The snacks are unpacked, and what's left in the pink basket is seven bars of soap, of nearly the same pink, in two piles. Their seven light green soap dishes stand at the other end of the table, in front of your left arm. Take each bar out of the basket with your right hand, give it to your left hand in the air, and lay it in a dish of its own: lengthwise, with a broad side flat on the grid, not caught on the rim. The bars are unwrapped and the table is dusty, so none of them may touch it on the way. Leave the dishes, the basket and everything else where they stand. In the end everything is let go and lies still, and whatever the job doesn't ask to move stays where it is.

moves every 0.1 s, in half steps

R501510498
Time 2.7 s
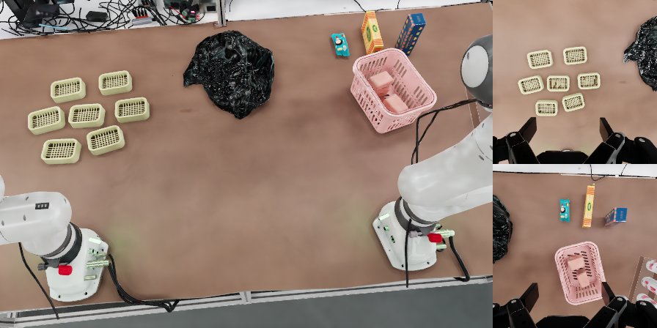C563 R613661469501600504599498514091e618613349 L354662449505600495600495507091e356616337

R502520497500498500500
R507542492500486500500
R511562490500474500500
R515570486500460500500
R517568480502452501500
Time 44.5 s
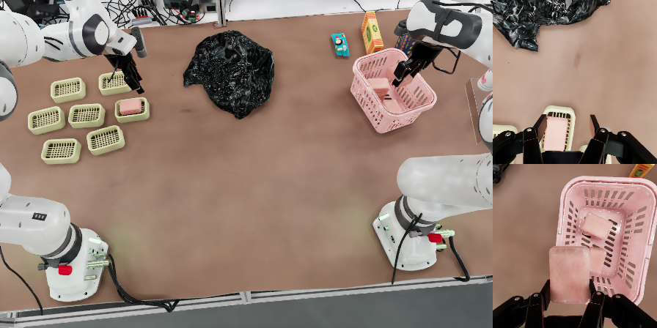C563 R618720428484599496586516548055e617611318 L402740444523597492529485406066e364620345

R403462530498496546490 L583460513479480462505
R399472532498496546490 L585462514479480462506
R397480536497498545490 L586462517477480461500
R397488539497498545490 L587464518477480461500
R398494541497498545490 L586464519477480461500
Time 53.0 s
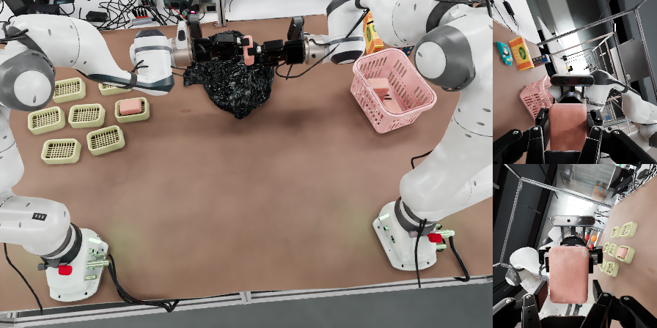C563 R495705442401499489496594534068e604624370 L498702450599500510503406467054e374636364

L503502502
L502502504
L502502504
L502502504
L502502504
R509502501 L492502502
R520502502 L478504501
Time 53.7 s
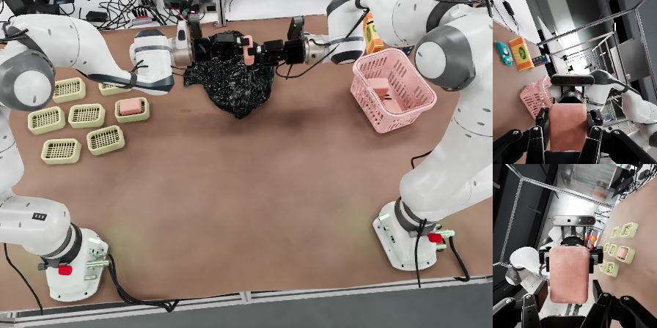C563 R495705442401499489495594534068e605624370 L498701451599500510503406467054e373636364

R544504505 L450504498503500502490
R567506505501498498500 L422504493502500504490
R582508503 L404504484502502504490
R591508501506494490500 L393504476504506509490
R593508497509490485500 L388504472508510514490
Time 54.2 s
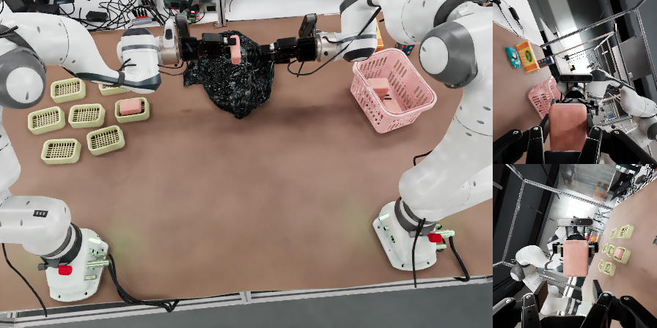C563 R506706446401500488495593536068e608624371 L486704453599503510506407464054e369634363

R593506493515486479500 L390506473510514522490
R591506492517484475500 L392508477510516527490
R590506494520480470500 L395512484510518530490
R588508497521478468500 L400516489512518531490
R588510501522478467500 L404522493513520533490
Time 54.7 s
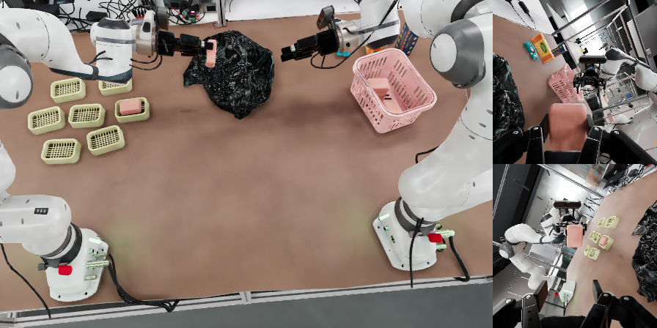C563 R524708445404517479505588548068e612622368 L467708453598522500519413454054e364630359

R586512505522478467500 L407524500513520533490
R586514508522478467500 L410522506512520531490
R586516508522478467500 L414520511512520531490
R586516508524478468500 L413522513512520531490
R588516509524476468500 L415524514512522531490
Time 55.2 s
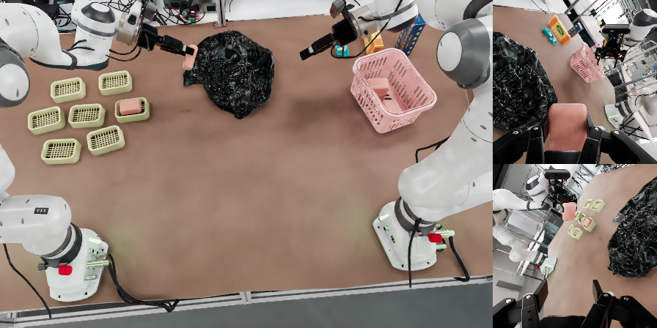C563 R540711447413540471514577562068e615620366 L449715456589545492532425442054e362629359

R588516509526476469500 L415524514512522531490
R590516510526476469500 L415528517512522531490
R590514510527476467500 L419530519512522531490
R593514509525478466500 L420534520510522530490
R592514511527478467500 L422536521510522530490
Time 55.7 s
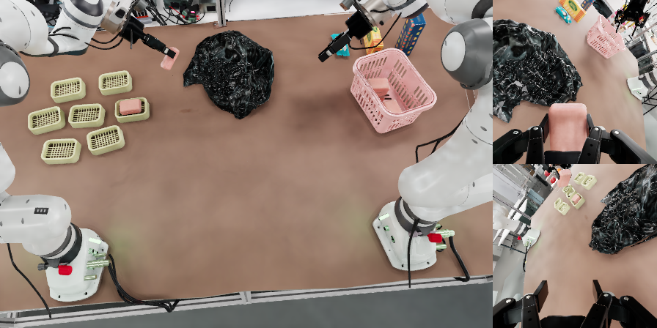C563 R556715448428560466517563576068e616619364 L431721460575565487538441429054e361630360

R592516513527478467500 L422538521509522531490
R593518516530480466500 L422538521511522532490
R592518518530480466500 L422538521512522531490
R592518518530480466500 L423538519512524531490
R593518516530478466500 L421538518514524532490
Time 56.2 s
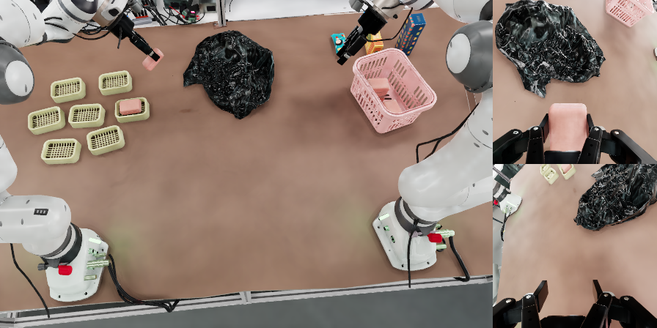C563 R572719450446578469516546587068e617617360 L415728465557581486541457419054e361632362

R592518513530478466500 L419538519514526532490
R593520512529478468500 L419538519514526532490
R593522509529480468500 L418538520514524532490
R592524506529480468500 L417540522515524533490
R590526505530480466500 L417542525515524533490
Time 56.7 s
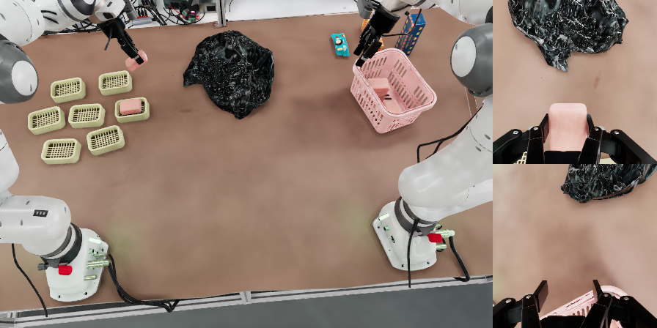C563 R589723453467591476511529595068e617616357 L398734469535593488537474411054e361633363

R590524502530478466500 L417542525514524534490
R590524502530478466500 L417542525514524534490
R588524501529478468500 L416542524514524534490
R587524503526478472500 L414542523514522532490
R585526502525480473500 L413542520513522529490
